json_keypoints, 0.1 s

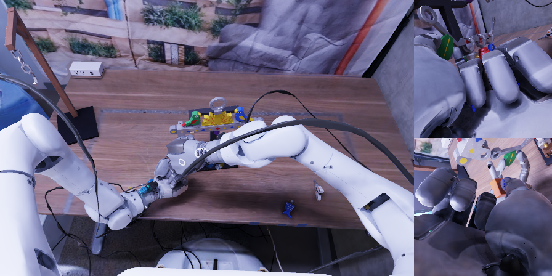R 441 104 207, 72 15 -68, 17 -99 -4, 11, tips -45 -155 235, -43 -173 236, -19 -135 143, 4 -133 146, 21 -137 140. L 508 116 139, 56 -53 64, 13 -71 -69, 21, tips -78 151 215, -80 184 217, -35 141 113, -14 141 110, 7 145 107. Camera 30 10 881, 58 4 -81, 6 -100 0
{"right": {"points": [354.8, 85.9, 287.8, 438.7, 119.5, 207.3, 443.8, 88.8, 205.9], "thumb": [-44.5, -154.6, 235.3], "index": [-43.4, -172.7, 235.9], "middle": [-18.8, -135.2, 143.3], "ring": [4.3, -132.6, 146.1], "little": [21.2, -136.8, 139.7]}, "left": {"points": [441.2, 179.0, 61.4, 510.6, 101.1, 124.3, 505.2, 130.5, 153.0], "thumb": [-78.3, 151.1, 214.9], "index": [-79.9, 184.0, 216.6], "middle": [-35.0, 141.5, 113.4], "ring": [-13.6, 141.3, 109.6], "little": [7.1, 145.1, 107.3]}}

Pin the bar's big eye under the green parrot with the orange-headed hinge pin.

{"right": {"points": [356.2, 87.1, 290.5, 441.3, 115.4, 210.1, 444.6, 95.7, 209.2], "thumb": [-44.9, -153.9, 235.6], "index": [-43.5, -172.8, 236.0], "middle": [-18.8, -135.1, 143.4], "ring": [4.3, -132.6, 146.2]}, "left": {"points": [441.3, 179.1, 61.4, 509.2, 108.8, 131.6, 506.7, 123.0, 145.5], "thumb": [-78.7, 150.2, 215.2], "index": [-80.2, 184.7, 216.7], "ring": [-13.6, 141.3, 109.5], "little": [7.1, 145.2, 107.1]}}
